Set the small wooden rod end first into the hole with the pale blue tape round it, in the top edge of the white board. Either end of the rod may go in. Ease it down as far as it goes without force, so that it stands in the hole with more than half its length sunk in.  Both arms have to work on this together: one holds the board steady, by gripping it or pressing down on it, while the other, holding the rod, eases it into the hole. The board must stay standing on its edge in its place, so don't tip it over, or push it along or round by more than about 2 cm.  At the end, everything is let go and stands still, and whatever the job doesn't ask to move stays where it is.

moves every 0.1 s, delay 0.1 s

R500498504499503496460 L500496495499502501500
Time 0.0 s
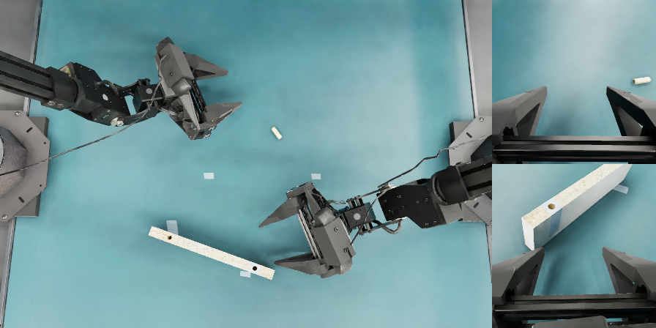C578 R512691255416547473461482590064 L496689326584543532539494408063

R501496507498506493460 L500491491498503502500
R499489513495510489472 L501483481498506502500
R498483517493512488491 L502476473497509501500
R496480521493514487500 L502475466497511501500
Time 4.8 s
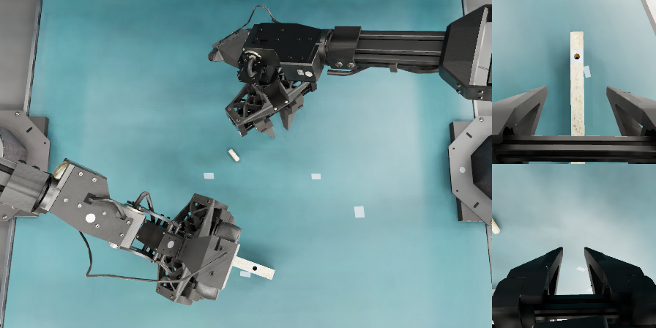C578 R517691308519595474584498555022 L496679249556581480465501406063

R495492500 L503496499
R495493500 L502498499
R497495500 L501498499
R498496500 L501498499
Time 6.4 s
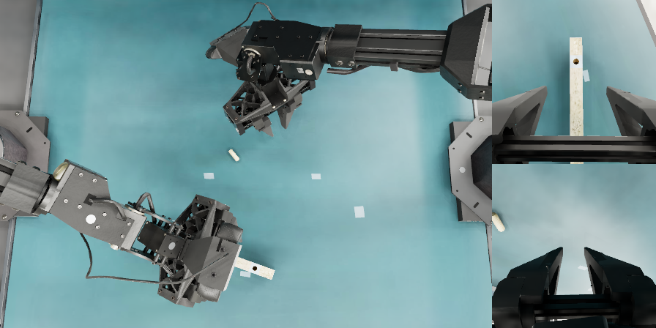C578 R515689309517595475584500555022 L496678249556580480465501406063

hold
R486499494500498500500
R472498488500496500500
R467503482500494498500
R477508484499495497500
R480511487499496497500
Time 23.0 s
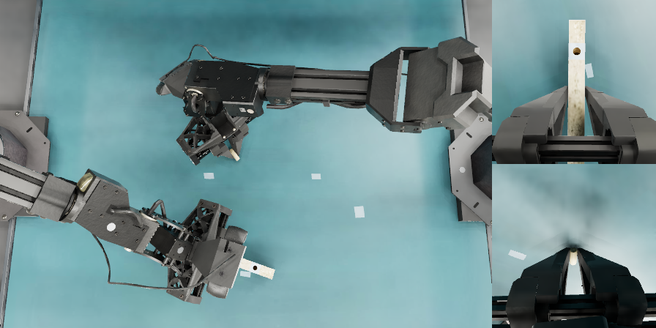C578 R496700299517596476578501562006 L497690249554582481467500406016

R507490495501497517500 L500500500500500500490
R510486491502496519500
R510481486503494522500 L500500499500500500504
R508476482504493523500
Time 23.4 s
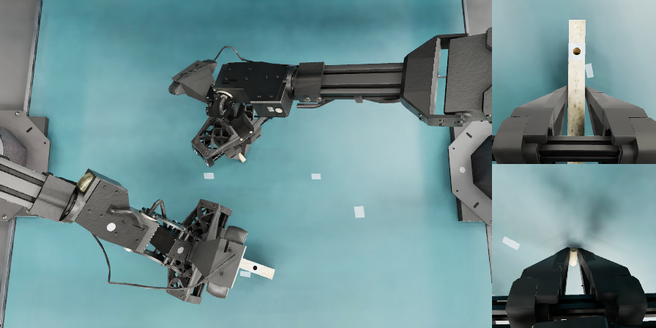C578 R499699298499598479574515566006 L497690249554582481467500406016

R507474480505493524500 L500500500500500500490
R506474479505493524500
R506475478506492524500 L500500500500500500504
R506475478507492523500
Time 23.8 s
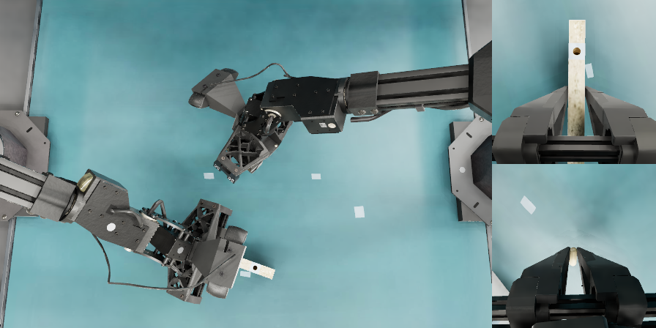C578 R502692290472595485560530575006 L497690249554582481467500406016

R506477476507491522500 L500500500500500500490
R505477475507491522500
R505478474507491522500 L500500500500500500504
R505479474508491521500
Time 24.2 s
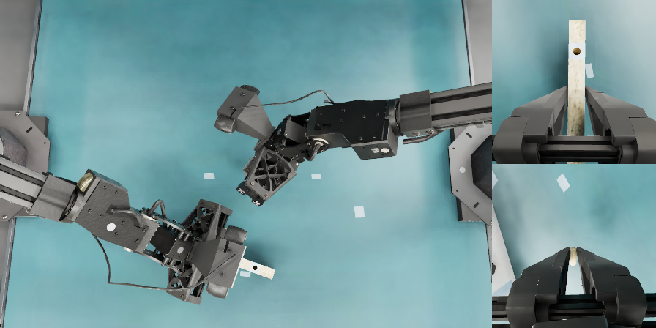C578 R504687283453587488544535583006 L497690249554582481467500406016

R506480473508491521500
R506481472508490521500 L500500500500500500490
R505481471508490521500
R504482471508491521500 L500500500500500500504
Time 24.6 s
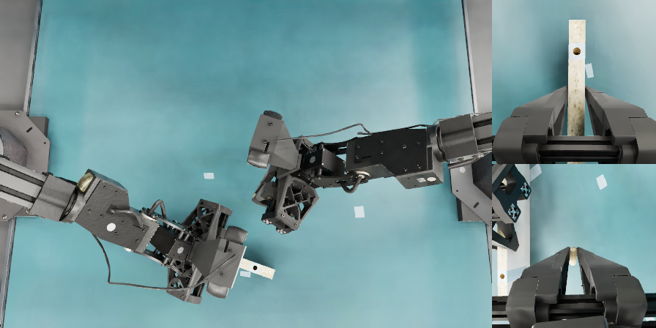C578 R506681273435575490525534591006 L497690249554582481467500406016

R504484470508491521500
R504485470509490521500
R503486470509490520500 L500500500500500500490
R502487469510490520500
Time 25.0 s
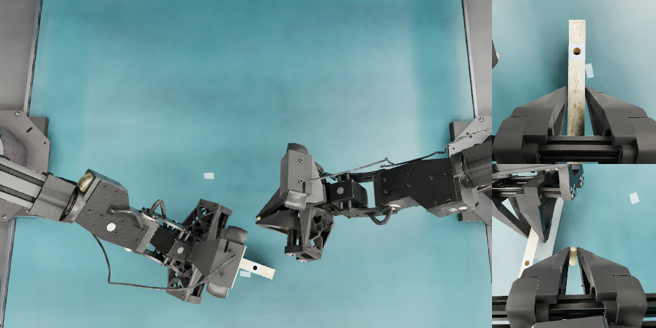C578 R507676261418556488504526596006 L497690249554582481467500406016

R501491470510491520500 L500500500500500500504
R501497473509493518500
R502502481507496512500
R501504486507497510500 L500500500500500500490
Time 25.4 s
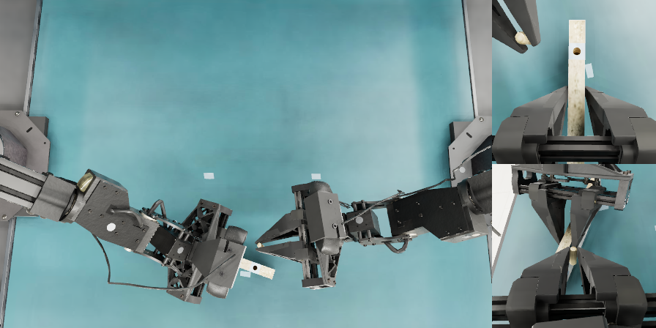C578 R507673253410542486492517598006 L497690249554582481467500406016

R500505488507498509500
R500506489506498509500 L500500500500500500504
R501506489505498508500
R501505493504498506500 L500500500500500500490
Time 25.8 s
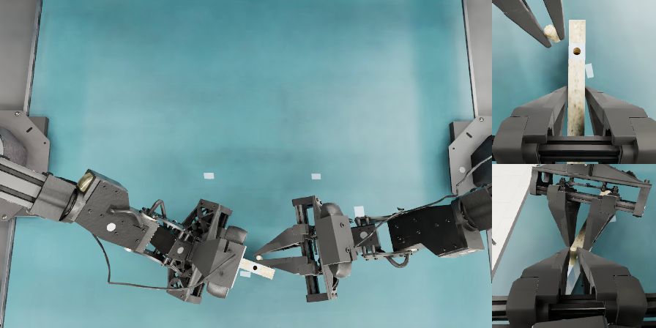C578 R506674249406532486488508599006 L497690249554582481467500406016

R500506494505499505500
R500508494505499505500 L500500500500500500504
R500508493505499506500
R499505493504499505500 L500500500500500500490
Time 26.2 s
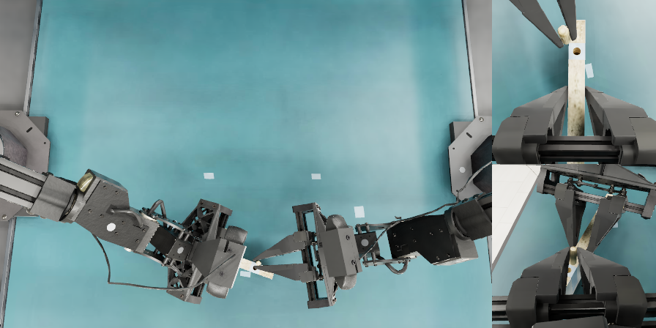C578 R506676247405528486487503599006 L497690249554582481467500406016

R499503495503499503500
R499501497 L500500500500500500504
R499500498
R499500498 L500500500500500500490
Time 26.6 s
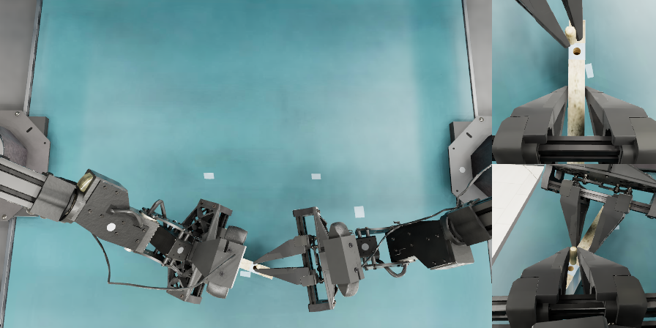C578 R506676247404526487486500599006 L497690249554582481467500406016

R499500498
R499500498 L500500500500500500504
hold
L500500500500500500490
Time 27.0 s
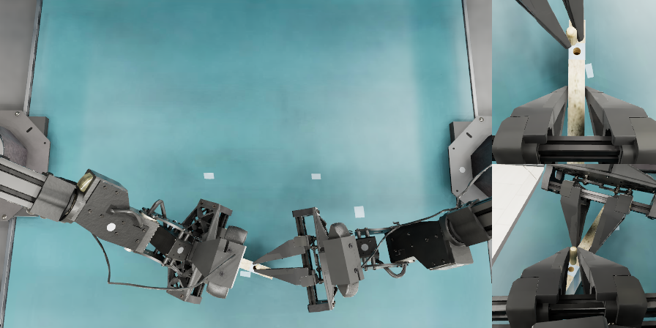C578 R506676246404526486486500599006 L497690249554582481467500406016

hold
L500500500500500500504
hold
R499503500 L500500500500500500490
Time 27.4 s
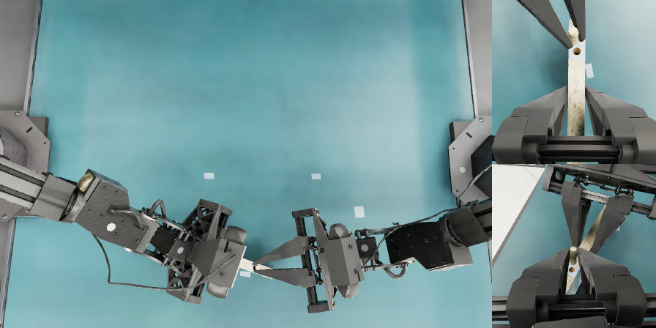C578 R506677246404526486486499599006 L497690249554582481467500406016

R498506499
R498507498 L500500500500500500504
R499508499
R500508499 L500500500500500500490
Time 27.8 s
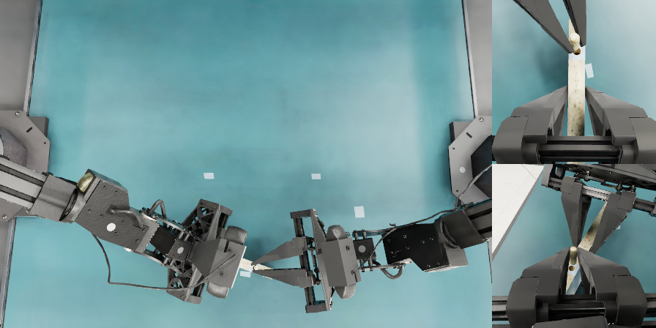C578 R505679246404526487486499599006 L497690249554582481467500406016

R500507498
R500504499 L500500500500500500504
hold
L500500500500500500490
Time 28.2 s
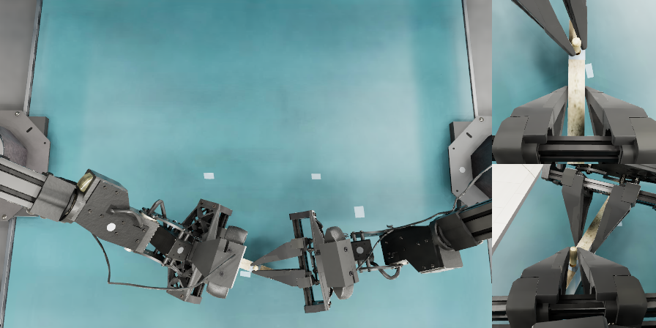C578 R505681246404526487486498599006 L497690249554582481467500406016

hold
R500501499 L500500500500500500504
hold
L500500500500500500490
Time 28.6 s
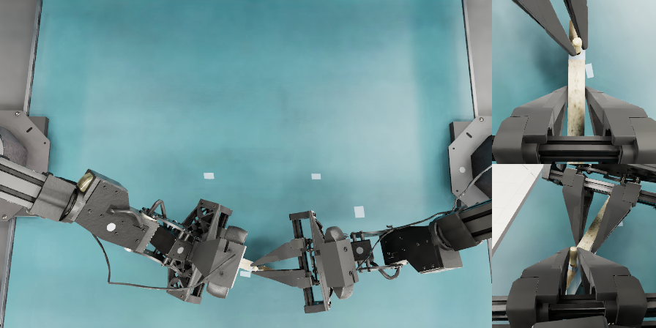C578 R505681246404526487486499599006 L497690249554582481467500406016

hold
R500501500 L500500500500500500504
R500502500
R500502500 L500500500500500500490
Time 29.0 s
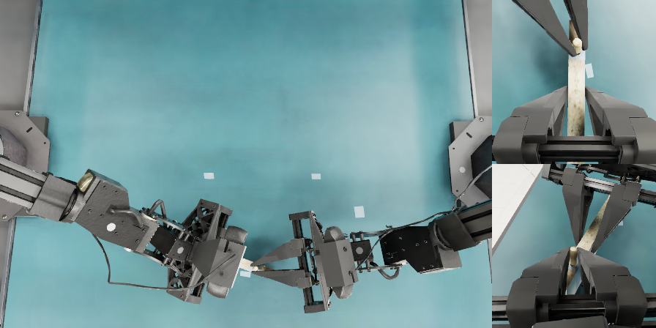C578 R505681246404526486486499599006 L497690249554582481467500406016

R500502500
R500502500 L500500500500500500504
R500502500
R500502499 L500500500500500500490
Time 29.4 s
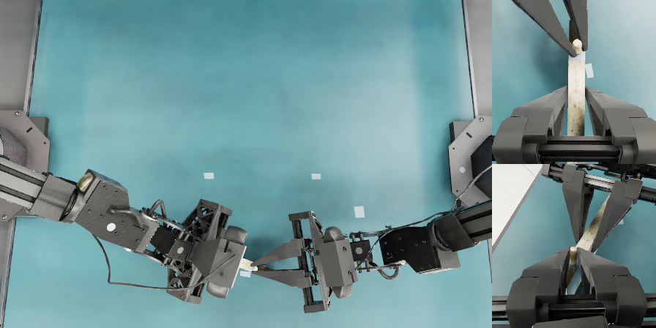C578 R505682246404526487486499599006 L497690249554582481467500406016

R500503500500499501500
L500500500500500500504
hold
L500500500500500500490
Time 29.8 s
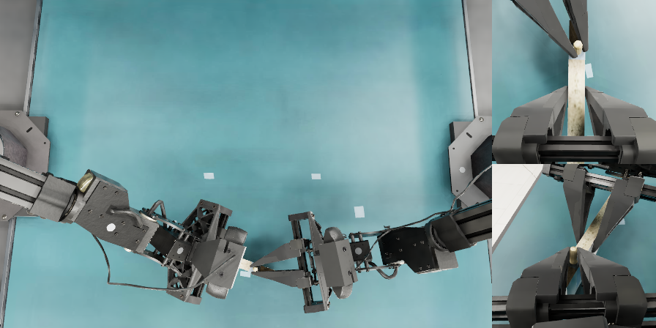C578 R505682245404524486485499599006 L497690249554582481467500406016

hold
L500500500500500500504
hold
L500500500500500500490
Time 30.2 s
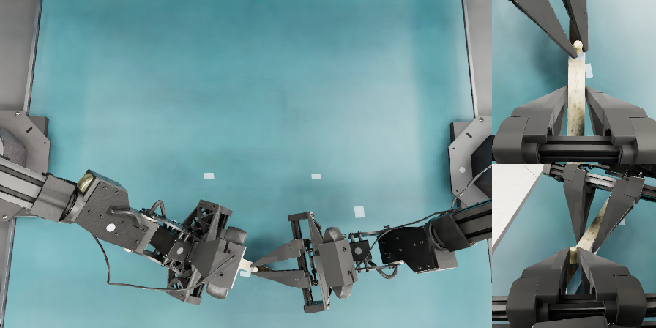C578 R505682245404524485485499599006 L497690249554582481467500406016

hold
L500500500500500500504
hold
R500504500 L500500500500500500490
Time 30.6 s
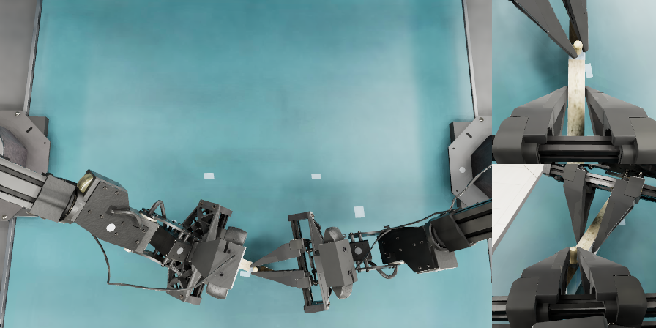C578 R505682245404524485485499599006 L497690249554582481467501406016

R500505500
R500508500499499501500 L500500500500500500504
R500508500
R500506500 L500500500500500500490
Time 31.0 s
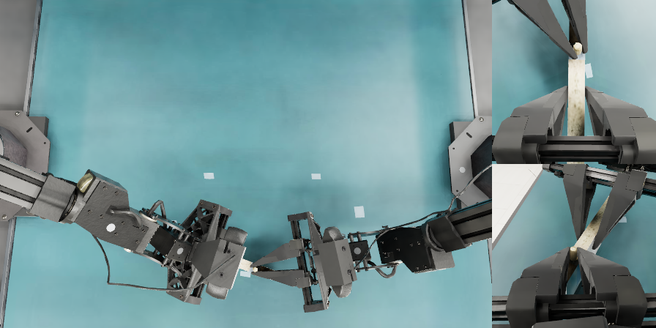C578 R505685245404524485484500599006 L497690249554582481467501406016

R500503500
L500500500500500500504
hold
L500500500500500500490
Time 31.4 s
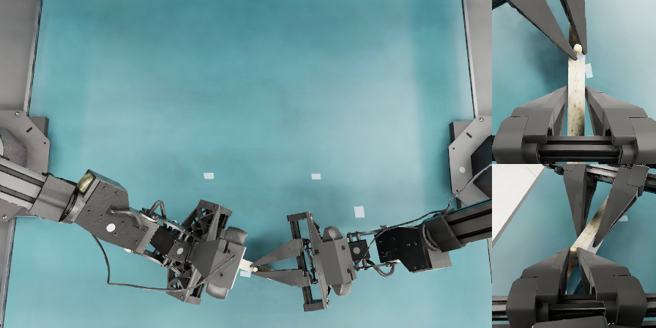C578 R505685245404523484484500599006 L497690249554582481467501406016

R500501500500500499514
R500501500500500499512 L500500500500500500504
R500500500500500500507
L500500500500500500490
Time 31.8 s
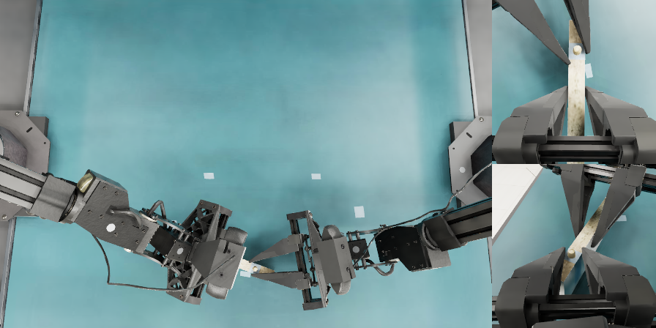C578 R505685246404523485484500599017 L497690249554582481467501406016

hold
L500500500500500500504
hold
L500500500500500500490
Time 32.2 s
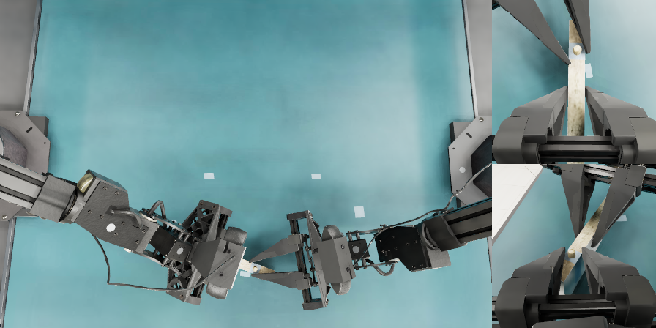C578 R505685246404523485484500599017 L497690249554582481467501406016

hold
L500500500500500500504
R500500499500500500513 L500500500500500500540
R500500499500500500513 L500500500500500500540
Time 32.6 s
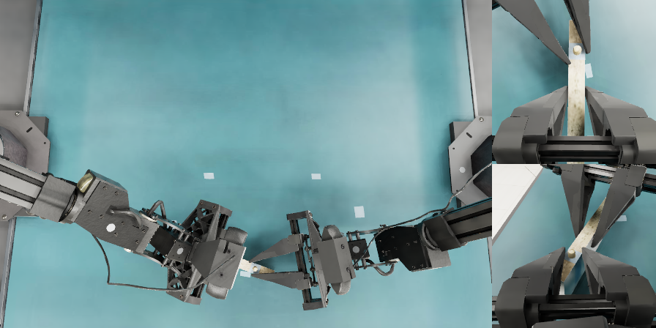C578 R505685246404523485484500599026 L497690249554582481467501406037

R500500499500500500507 L500500500500500500536
R501501499 L500500500500500500516
L500500500500500500506
hold
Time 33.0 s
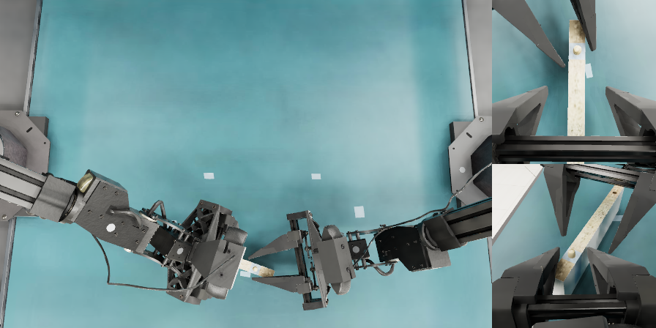C578 R505685246404523485484500599029 L497690249554582481467501406062

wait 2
R502494500 L499489500
R503487500 L498478500
R508481501 L496468502
R512476502 L496461501498500497500
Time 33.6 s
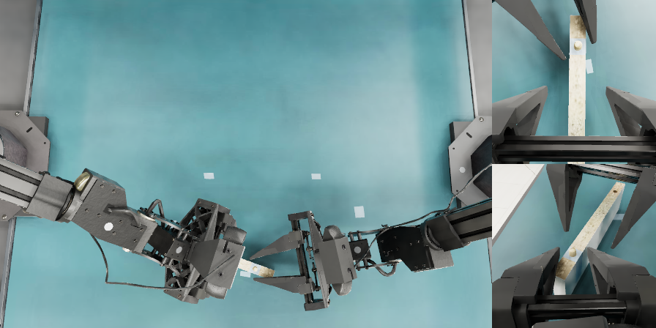C578 R506684246404525485484500599029 L495687250552583482467501406062

R516473503 L493462502498500497500
R520474504 L490463503499500497500
R514481502 L492476502
R507489501 L496487501
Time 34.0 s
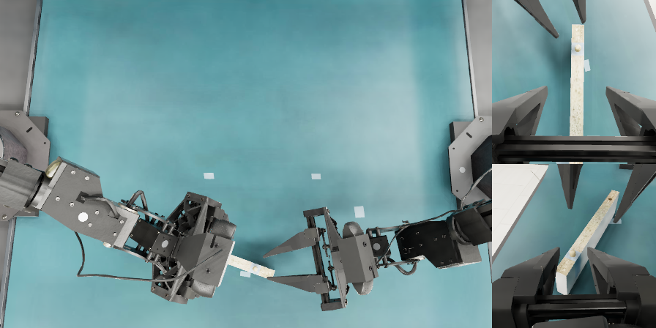C578 R512677246404524484484500599029 L493677251554582481467500406062

R501494502 L498493500
R500495502 L499494500
R500495502 L500493499
R499494502 L500493499
R499494502 L500493499
R499494502 L500493499
R499494502 L500493499
R499494502 L500493499
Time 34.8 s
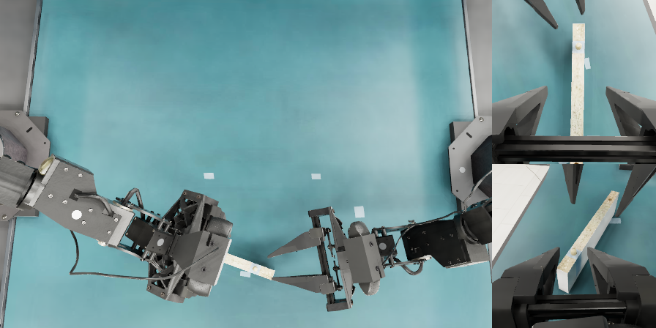C578 R512676246404524484484500599029 L492677251554582482467500405062

R499496502 L500494499
R499496502 L500494499
R499497502 L500495499
R500497501 L500497499
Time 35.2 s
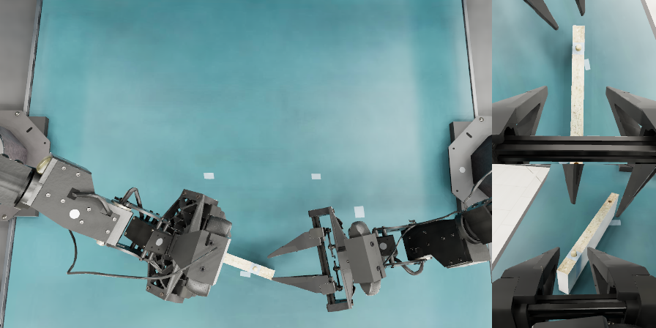C578 R512676246404524484484500599029 L492676251555581481467500405062

hold
hold
hold
hold
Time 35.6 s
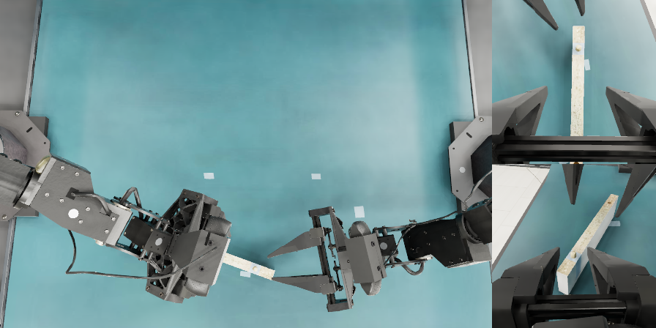C578 R512675246404524484484500599029 L492675251555581481467500406062

hold
hold
hold
hold
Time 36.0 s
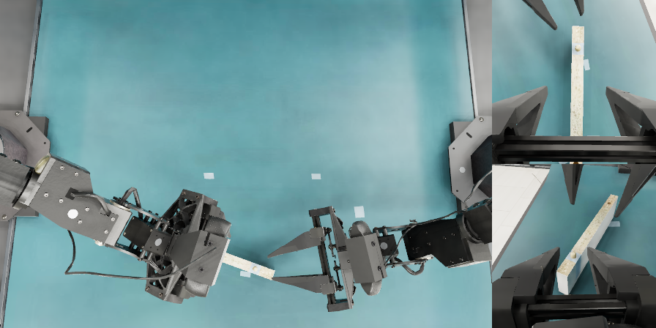C578 R512675246404523484484500599029 L492675251555581481467500406062

hold
hold
hold
hold
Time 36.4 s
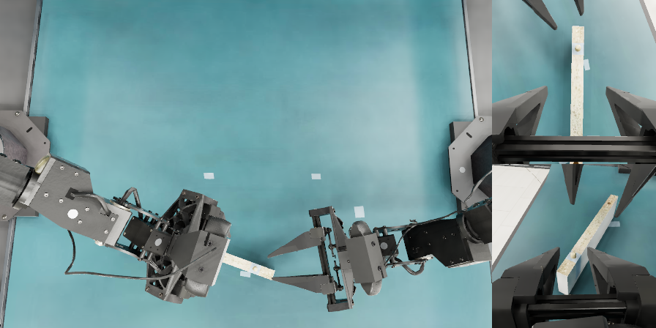C578 R512675246404523484484500599029 L492675251555581481467500406062

done
